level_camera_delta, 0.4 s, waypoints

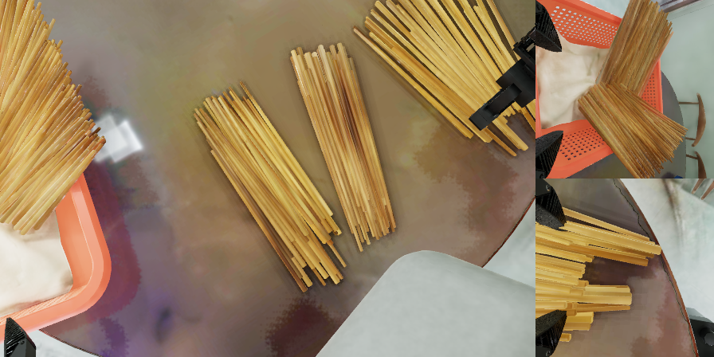R 374 985 333, -1 100 1, -75 0 -66, 92. L -360 786 -17, -26 59 77, 95 2 31, 92. Camera 989, 0 98 21, 100 0 0

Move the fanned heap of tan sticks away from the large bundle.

R490500504500500501499
